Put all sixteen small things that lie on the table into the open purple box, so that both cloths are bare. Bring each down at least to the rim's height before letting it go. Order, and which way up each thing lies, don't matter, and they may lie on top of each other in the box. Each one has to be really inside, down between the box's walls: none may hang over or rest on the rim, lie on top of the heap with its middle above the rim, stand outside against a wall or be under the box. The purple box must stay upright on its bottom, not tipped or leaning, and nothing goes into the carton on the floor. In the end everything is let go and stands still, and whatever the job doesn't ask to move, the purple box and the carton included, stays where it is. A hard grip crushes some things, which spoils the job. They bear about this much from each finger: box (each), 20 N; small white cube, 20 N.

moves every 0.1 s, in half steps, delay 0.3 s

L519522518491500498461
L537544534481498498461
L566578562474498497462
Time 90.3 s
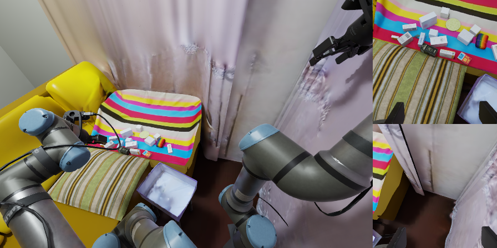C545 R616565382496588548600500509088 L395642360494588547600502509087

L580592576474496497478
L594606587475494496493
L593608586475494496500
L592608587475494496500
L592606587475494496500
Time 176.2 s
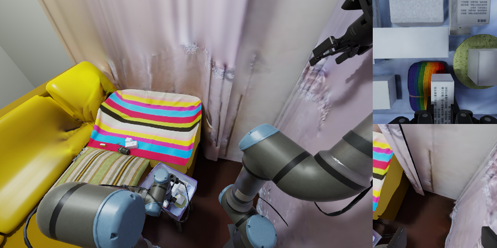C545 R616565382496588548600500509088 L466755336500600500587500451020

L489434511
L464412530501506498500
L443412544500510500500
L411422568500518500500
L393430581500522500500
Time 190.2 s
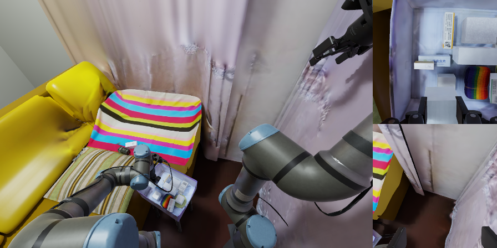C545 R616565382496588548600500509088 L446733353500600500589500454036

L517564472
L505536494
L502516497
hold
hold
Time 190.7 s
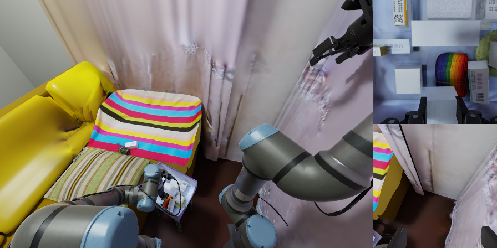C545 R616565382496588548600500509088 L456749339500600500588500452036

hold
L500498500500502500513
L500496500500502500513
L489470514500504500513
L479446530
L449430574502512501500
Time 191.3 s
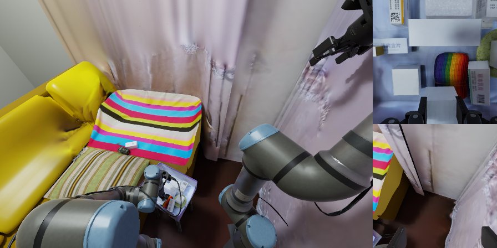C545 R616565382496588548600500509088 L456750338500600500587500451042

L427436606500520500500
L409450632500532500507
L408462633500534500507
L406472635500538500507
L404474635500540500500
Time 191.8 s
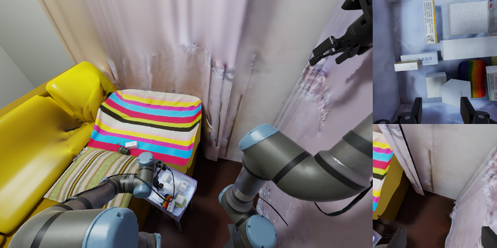C545 R616565382496588548600500509088 L446738353500600500582500443049

L402478637500544500500
L404478638500544500500
L405480637500542500500
L405478637500542500500
L405482637500540500500
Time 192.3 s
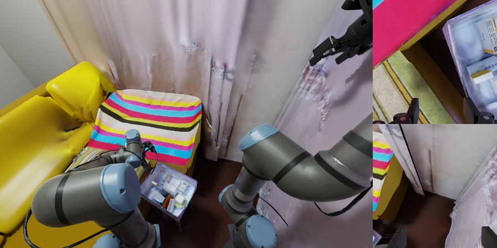C545 R616565382496588548600500509088 L422731388500600500557500418056

L405484637500538500500
L409494629498532499500
L414500623498526499500
L436516587499516502500
L457526558499510502500
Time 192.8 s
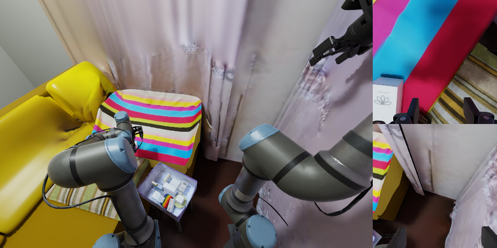C545 R616565382496588548600500509088 L403727417500600501531501405056

L481522521
L491508511
hold
hold
L500518497
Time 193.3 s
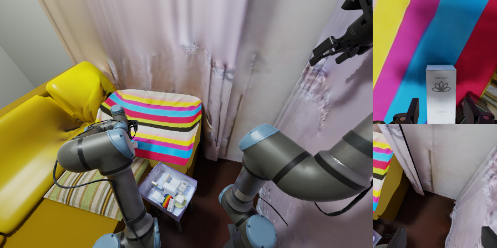C545 R616565382496588548600500509088 L392729433500600500520500402056

L500534497
L500548497
L500548500
L500540500
L500528500
L500516497500498500481
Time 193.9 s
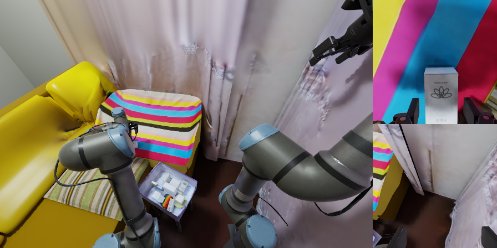C545 R616565382496588548600500509088 L392735433500600500520500402056

L500508497500498500481
L500482497500498500482
L500456500
L505420494
L509400489
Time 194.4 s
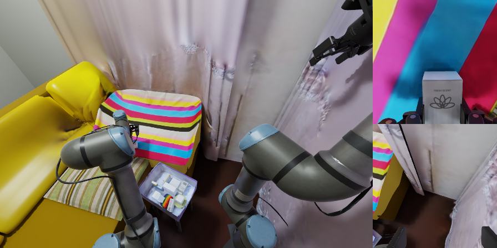C545 R616565382496588548600500509088 L392740433500600500521500402039

L509430489
L502468497
hold
hold
L520480468500492500500
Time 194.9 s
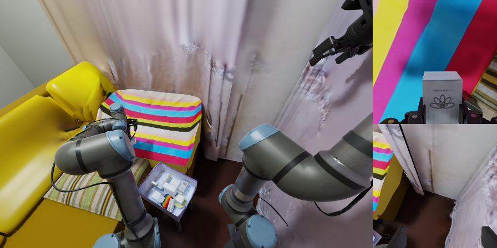C545 R616565382496588548600500509088 L393725431500600500522500402038

L541462438500486500500
L572468396500474500500
L585488379500466500500
L594508365502458501500
L591514365502456501500
L591520365502452501500
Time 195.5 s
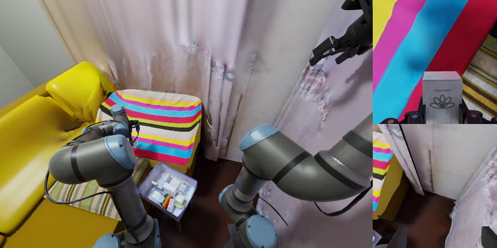C545 R616565382496588548600500509088 L402720418500600499532499405038

L591518365500452500500
L594518365500452500500
L592520367500454500500
L592526367502456501500
L591532368502460501500
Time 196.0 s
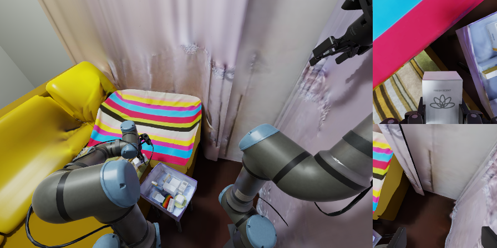C545 R616565382496588548600500509088 L423724387500600500565500424038

L579552384500470500500
L567570402500476500500
L541596441501486498500
L524610466500492500500
L507598488
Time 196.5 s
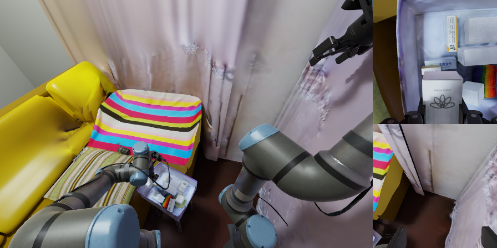C545 R616565382496588548600500509088 L443733357500600500585500447038

L503576492
L500538497
L500516497
hold
hold
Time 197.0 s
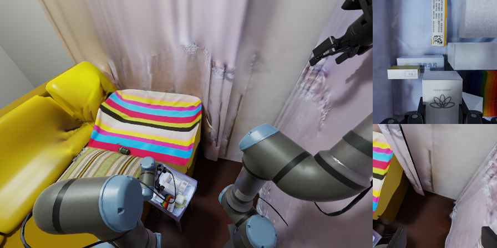C545 R616565382496588548600500509088 L448753351500600500587500451038

hold
L500498500500500500512
L500496500500500500512
L495466503500502500511
L491436508
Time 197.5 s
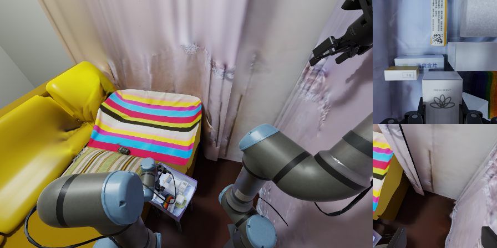C545 R616565382496588548600500509088 L448754351500600500587500451038

L475410529503510500500
L461408543500516500500
L433416569500534500507
L416426584500544500507
L398448603501560498507
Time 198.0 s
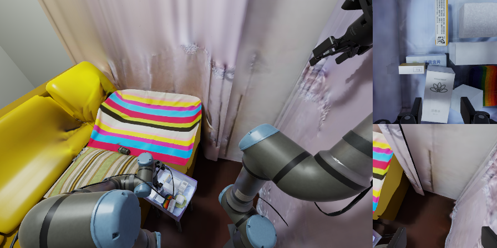C545 R616565382496588548600500509088 L445742354500600500586500448050

L393462610500568500500
L387478615500578500500
L387482615500582500500
L385488613500584500500
L387488615500584500500
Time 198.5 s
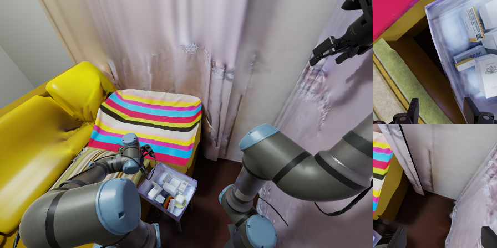C545 R616565382496588548600500509088 L424728375500600500556500417056

L387492615500580500500
L387496615498576499500
L393504607500562500500
L398510600500552500500
L429522571500532500500
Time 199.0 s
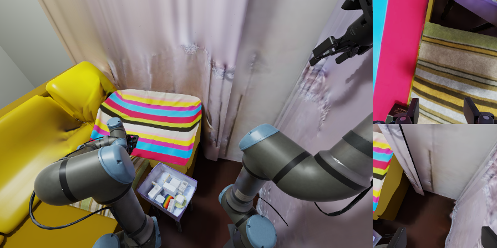C545 R616565382496588548600500509088 L398725402500600500493500400056

L453530547498520499500
L484524518500508500500
L490510510
hold
hold
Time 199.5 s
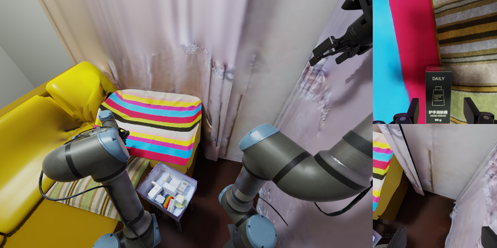C545 R616565382496588548600500509088 L381728419500600500462500408056

hold
L500514500
L500526500
L500538500
L500540500
L500532500
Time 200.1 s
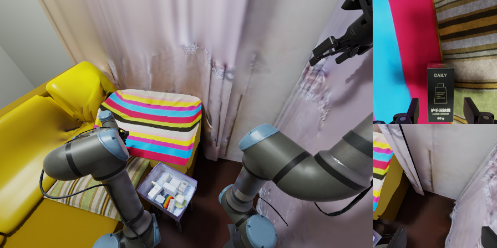C545 R616565382496588548600500509088 L380731420500600501461500408056

L500524497
L500514497498498499477
L501510498498498499477
L505482497498498499477
L509456495500500500493
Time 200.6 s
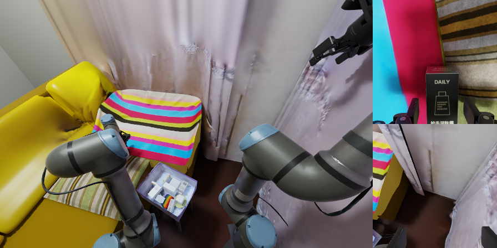C545 R616565382496588548600500509088 L380736420500600501461500408056

L535434482
L556430471
L545456475
L519482489
hold
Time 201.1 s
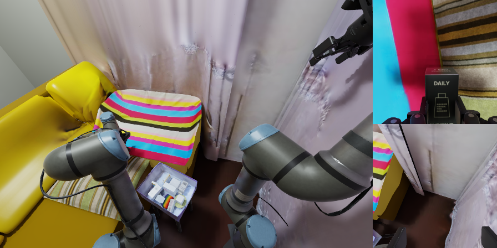C545 R616565382496588548600500509088 L384729418500600500462500408033

hold
L541490477500502500500
L581478455
L626476431500506500500
L639484424
L650500419500508500500
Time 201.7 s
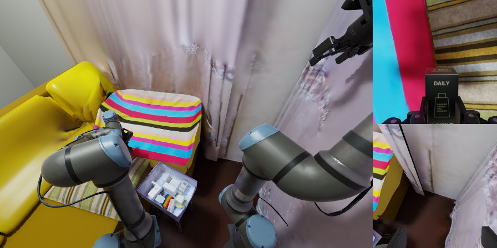C545 R616565382496588548600500509088 L392724413500600500461500408033

L650504419502506501500
L647514420502508501500
L648518418
L644526420500506500500
L647530420500506500500
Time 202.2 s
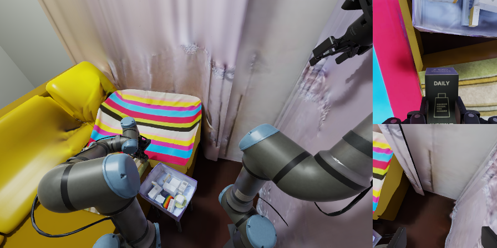C545 R616565382496588548600500509088 L424723395500600500457500410033

L642542423500506500500
L639552424501504498500
L614570437
L596580446500504500500
L555576469
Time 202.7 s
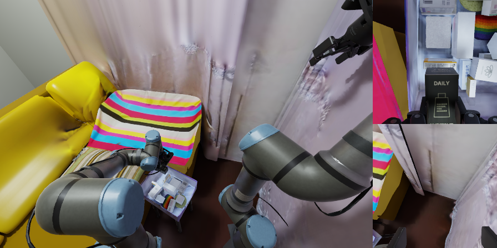C545 R616565382496588548600500509088 L461732375500600500452500412033

L532566482
L508538496
L504516498
hold
hold
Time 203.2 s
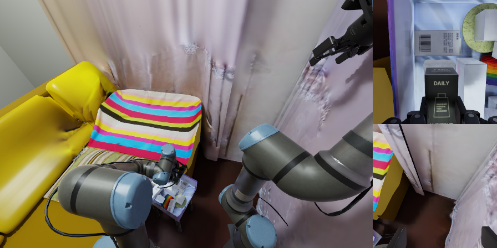C545 R616565382496588548600500509088 L474747368500600500451500413033

L500498500500500500512
L500496500500500500512
L498464499500500500512
L498434499
L489384494
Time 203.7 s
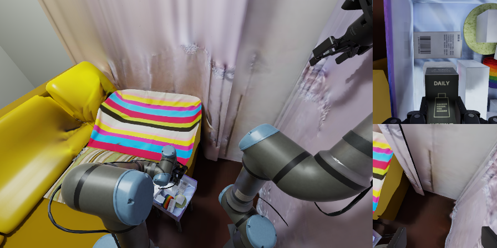C545 R616565382496588548600500509088 L474748368500600500451500413044

L480362487
L463344476
L456350468
L450362463
L452372464
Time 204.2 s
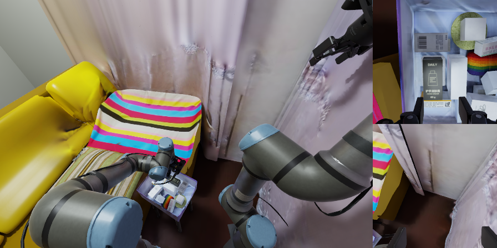C545 R616565382496588548600500509088 L472726365500600499451499413045

L463406473
L474430482
L489468491
L494486498
hold
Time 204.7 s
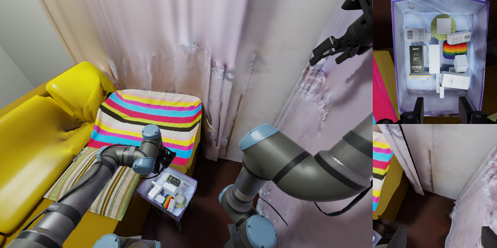C545 R616565382496588548600500509088 L461698358500600500451500413045

hold
hold
hold
hold
hold
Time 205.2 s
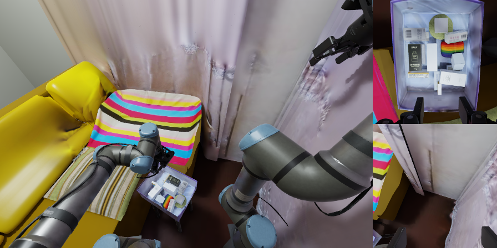C545 R616565382496588548600500509088 L460696357500600500451500413045

hold
hold
hold
hold
hold
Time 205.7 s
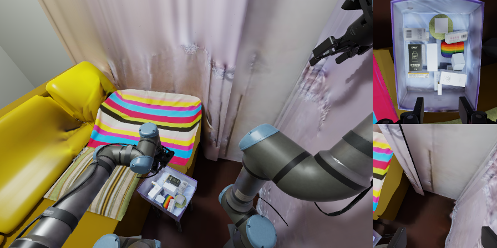C545 R616565382496588548600500509088 L460696357500600500451500413045

hold
hold
hold
hold
hold
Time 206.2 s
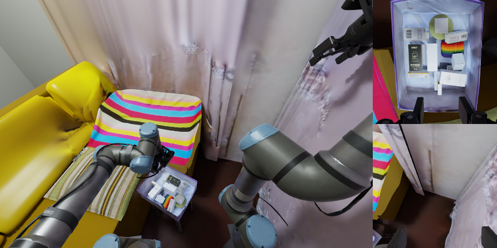C545 R616565382496588548600500509088 L460696357500600500451500413045

done
